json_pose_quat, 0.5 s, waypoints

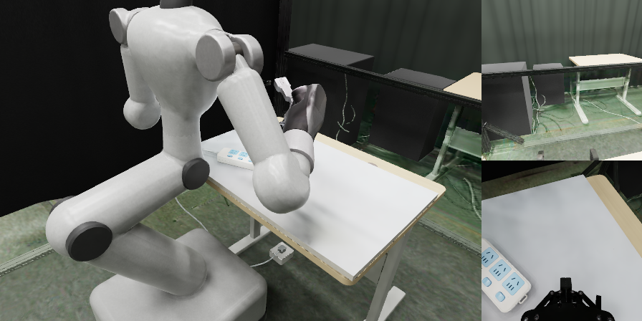R 346 -93 118, 35 61 -71, 90 -42 8, 0. L 568 232 184, 96 -15 -25, -16 -99 -1, 69. Camera -465 -794 652, 56 64 -52, 75 -66 0
{"right": {"position": [0.346, -0.093, 0.118], "rotation": [0.170, -0.772, -0.510, -0.340], "gripper": 0.000}, "left": {"position": [0.568, 0.232, 0.184], "rotation": [0.045, 0.789, -0.064, 0.609], "gripper": 0.069}}

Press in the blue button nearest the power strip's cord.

{"right": {"position": [0.233, -0.012, 0.080], "rotation": [0.225, -0.654, -0.706, -0.148]}}
